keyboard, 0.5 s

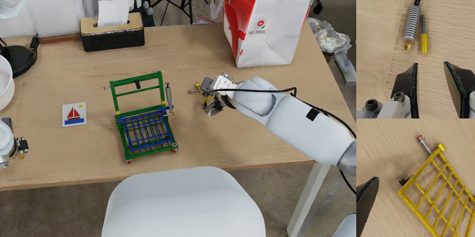R 97 949 853, -31 68 67, 43 -53 74, 81. L -460 965 642, -18 86 47, 94 0 35, 22. Camera 1037, 0 78 62, 100 0 0

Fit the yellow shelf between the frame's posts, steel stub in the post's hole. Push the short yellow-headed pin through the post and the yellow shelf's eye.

R> d16 f8 w10 k6 e15 j12 L> f1 x1
